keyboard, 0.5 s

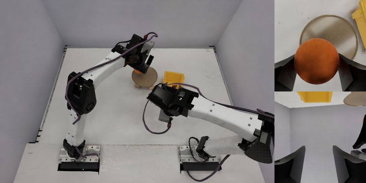R 171 627 382, 20 70 69, -97 3 26, 56. L 18 706 557, 36 78 51, 82 0 -57, 74. Camera 870, 0 87 49, 100 0 0

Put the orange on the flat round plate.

L> d16 f15 s9 e2 x12
